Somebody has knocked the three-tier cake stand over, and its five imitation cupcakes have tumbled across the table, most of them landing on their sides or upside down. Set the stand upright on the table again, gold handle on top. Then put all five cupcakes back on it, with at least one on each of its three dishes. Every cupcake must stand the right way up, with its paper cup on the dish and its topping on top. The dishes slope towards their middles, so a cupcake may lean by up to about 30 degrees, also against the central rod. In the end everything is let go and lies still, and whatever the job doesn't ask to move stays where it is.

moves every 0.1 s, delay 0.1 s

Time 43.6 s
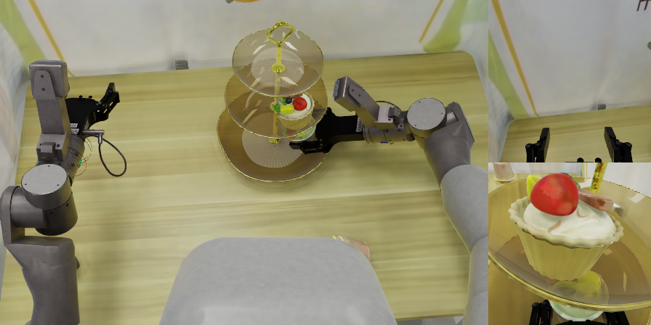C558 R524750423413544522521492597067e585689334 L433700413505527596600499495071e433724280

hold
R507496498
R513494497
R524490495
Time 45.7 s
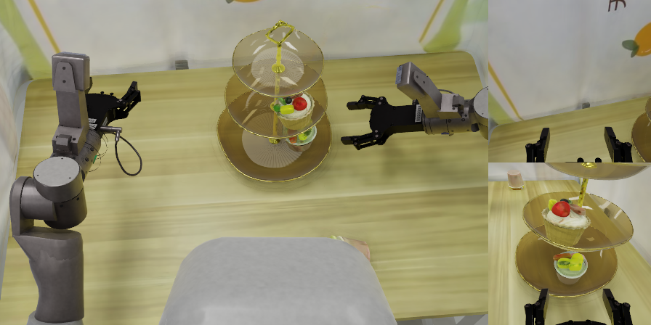C558 R547733417413544522521492597070e607681325 L447699413516530594599499483071e432723284

L525493500499506500500e494496509
L524493499500506501500
L530494497499508502500
L538492497499511502500
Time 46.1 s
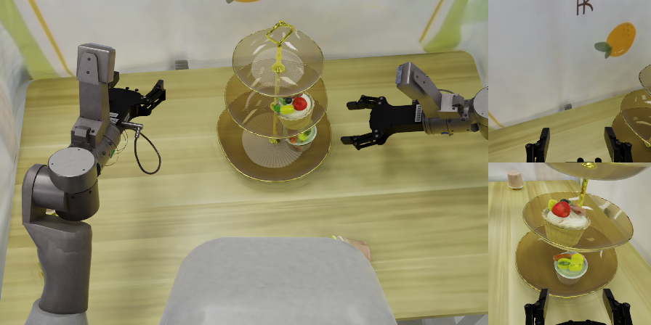C558 R547733417413544522521492597070e607681325 L459696413526532591596500473071e430722288

L524494498500507501500
L523496497499506501500
L531497494498509502500
L539494493499511502500
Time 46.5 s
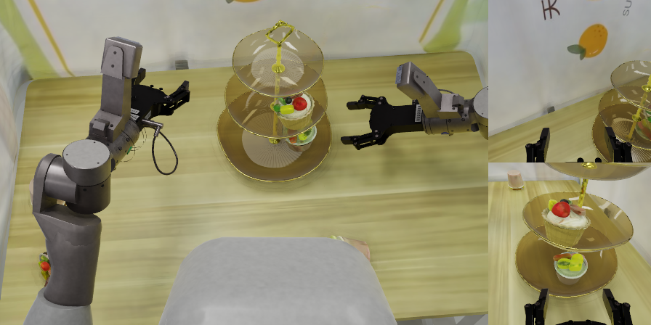C558 R547733417413544522521492597070e607681325 L470694411535534587593501462071e430720292

L523496496500507501500
L524498494499507501500
L530498491499509502500
L537497489499512503500e489490513
